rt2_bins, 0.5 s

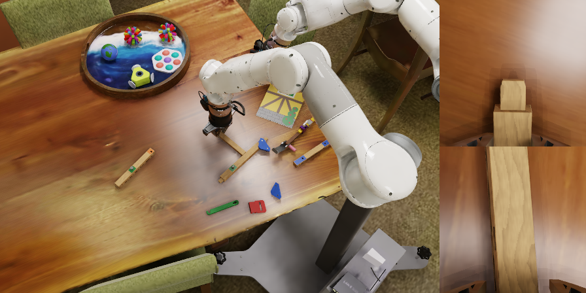R 600 -146 21, 28 21 -94, 95 -20 24, 33. L 498 154 21, 0 -1 -100, 0 -100 1, 18. Camera -33 693 1204, 36 -36 -86, -71 -70 0

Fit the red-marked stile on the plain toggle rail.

0 128 128 125 128 128 128 151 128 128 128 128 128 128 255
